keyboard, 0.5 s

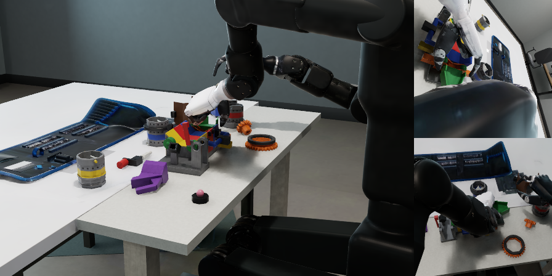R 31 298 1472, -73 46 -51, -64 -72 27, 23, tips -33 89 167, -36 135 178, -33 94 115, -52 95 113, -70 99 108. L 1 403 1408, 9 82 56, -95 -9 29, 79, tips 2 75 166, 4 169 177, 14 99 111, 32 102 111, 50 107 111. Camera 466, 0 30 95, 100 0 0

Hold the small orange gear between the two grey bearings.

R> d21 f20 w5 i20 q10 l17 z38 thumb -1 -9 2 index 0 17 1 L> a21 r70 s24 i8 q2 l8 z5
